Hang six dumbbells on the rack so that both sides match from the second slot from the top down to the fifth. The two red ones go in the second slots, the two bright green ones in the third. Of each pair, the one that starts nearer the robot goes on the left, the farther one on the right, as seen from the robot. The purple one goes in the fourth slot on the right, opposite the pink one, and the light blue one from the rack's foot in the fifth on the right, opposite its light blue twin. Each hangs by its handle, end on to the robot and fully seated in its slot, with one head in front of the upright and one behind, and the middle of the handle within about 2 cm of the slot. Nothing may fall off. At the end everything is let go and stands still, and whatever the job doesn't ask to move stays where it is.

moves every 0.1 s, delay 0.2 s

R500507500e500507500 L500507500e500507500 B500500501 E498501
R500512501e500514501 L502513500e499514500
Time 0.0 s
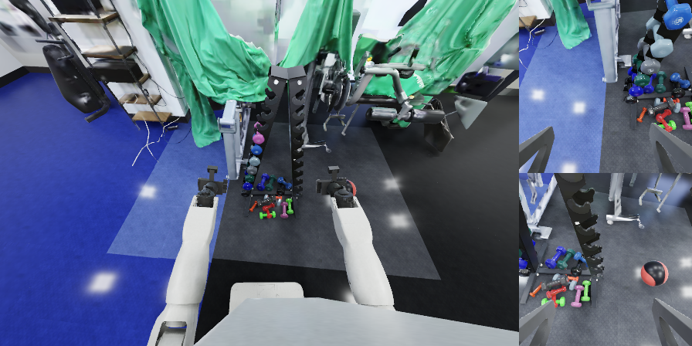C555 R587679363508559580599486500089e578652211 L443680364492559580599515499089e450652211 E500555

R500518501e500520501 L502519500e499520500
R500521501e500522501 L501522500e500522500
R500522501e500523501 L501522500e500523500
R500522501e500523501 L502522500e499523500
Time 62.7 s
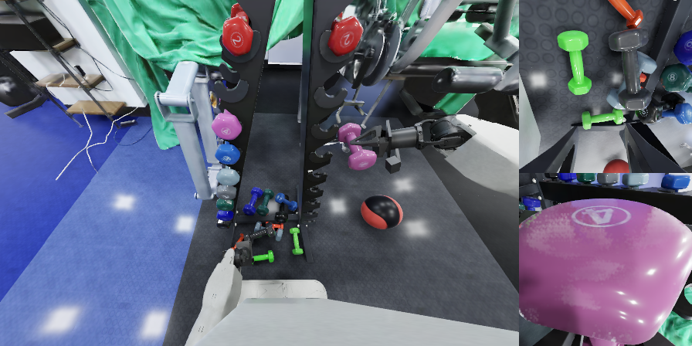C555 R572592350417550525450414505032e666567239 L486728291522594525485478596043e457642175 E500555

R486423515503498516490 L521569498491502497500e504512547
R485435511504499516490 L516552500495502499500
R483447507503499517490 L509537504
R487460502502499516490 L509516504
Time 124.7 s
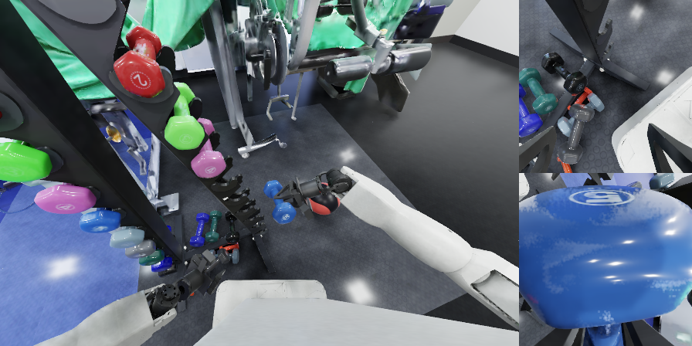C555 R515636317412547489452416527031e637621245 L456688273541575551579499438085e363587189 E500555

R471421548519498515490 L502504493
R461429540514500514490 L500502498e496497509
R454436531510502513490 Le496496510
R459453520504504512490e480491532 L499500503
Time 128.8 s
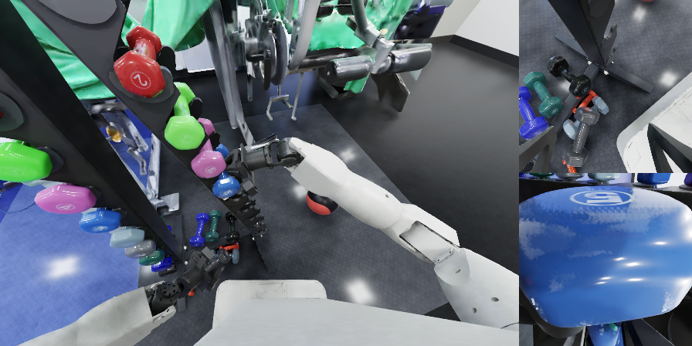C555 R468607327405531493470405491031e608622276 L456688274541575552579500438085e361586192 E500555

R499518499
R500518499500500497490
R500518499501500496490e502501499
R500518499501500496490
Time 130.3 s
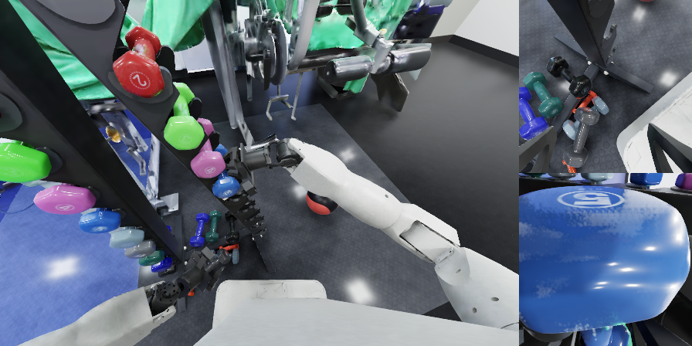C555 R467605327404527493474404490044e609622276 L456688274541575552579500438085e361586192 E500555

R503520500500500494500
R512516501500500494500
R522513502500500494500
R542508505500502494500
R558502508501504495500
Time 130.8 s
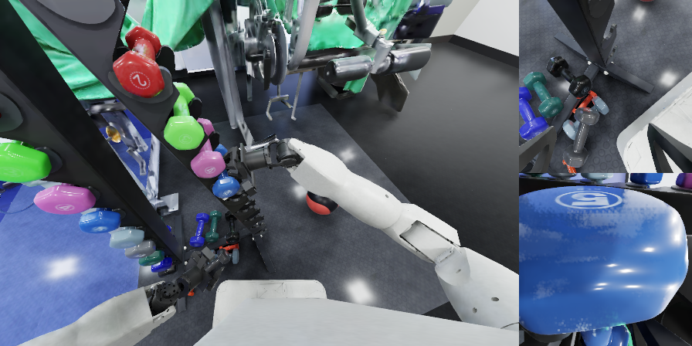C555 R468605326404527493474404490045e610621276 L456688274541575552579500438085e361586192 E500555

R565508510500511494500
R565538510499517487500
R552555505497515486500
R540555503497510487500
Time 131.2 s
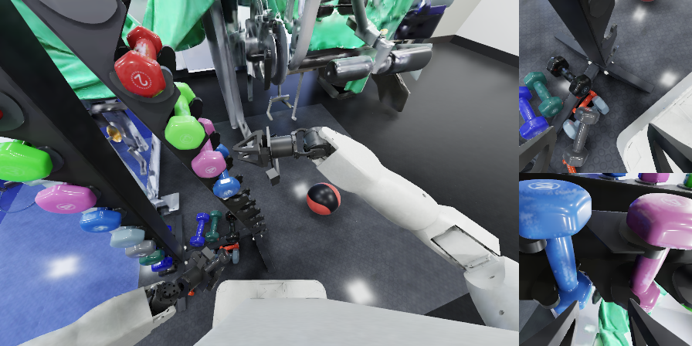C555 R486590329402519502481402490045e623616271 L456688274541575552579500438085e361586192 E500555

R523546503498505488500
R514540503498502488500
R510538503498502488500
R509538504498502488500
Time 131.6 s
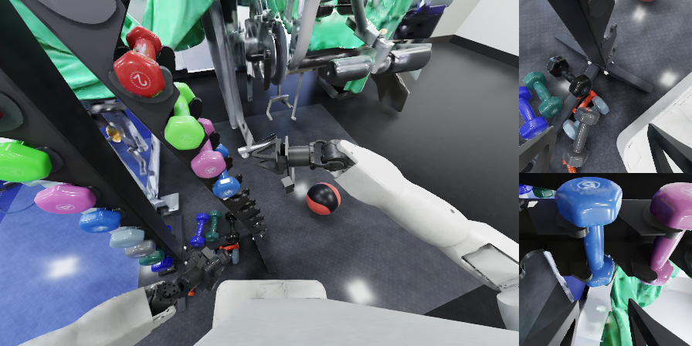C555 R496596329403521511478403494045e634615261 L456688274541575552579500438085e361586192 E500555

R509538503498502488500
R509538503498501488500
R507528502499501492500
R506519502499501495500
R503512500499500497500
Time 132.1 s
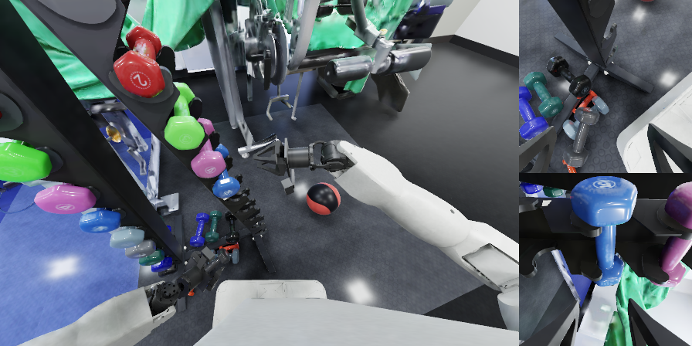C555 R497599329404526512474404495045e634615261 L456688274541575552579500438085e361586192 E500555

R501506500
R501503500
R500502500
R500502500
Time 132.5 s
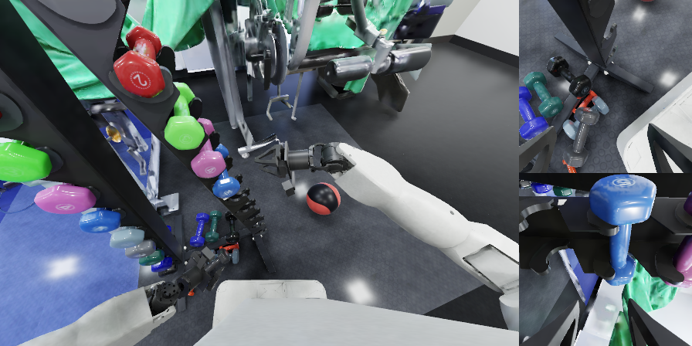C555 R498604330405530512470405495045e634615260 L456688274541575552579500438085e361586192 E500555

hold
hold
hold
hold
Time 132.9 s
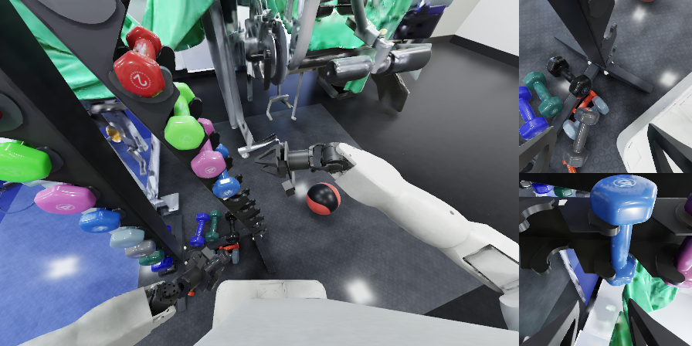C555 R498604330405530512469405495045e634615260 L456688274541575552579500438085e361586192 E500555

hold
hold
hold
hold
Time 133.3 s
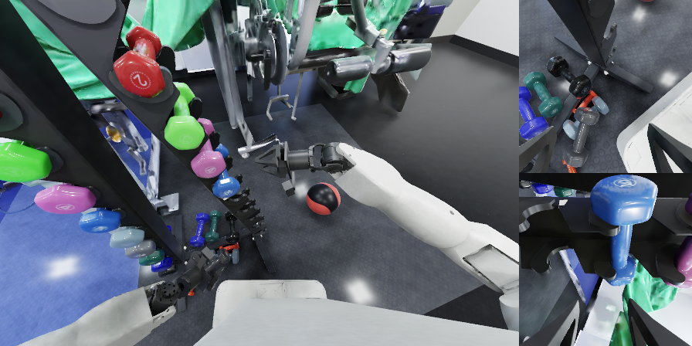C555 R498604330405530512469405495045e634615260 L456688274541575552579500438085e361586192 E500555

hold
hold
hold
hold
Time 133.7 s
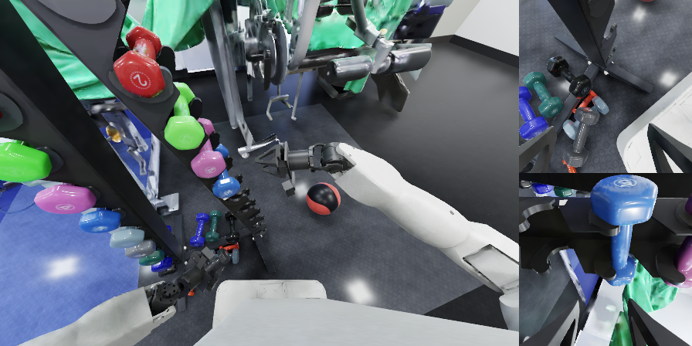C555 R498604330405530512469405495045e634615260 L456688274541575552579500438085e361586192 E500555

done
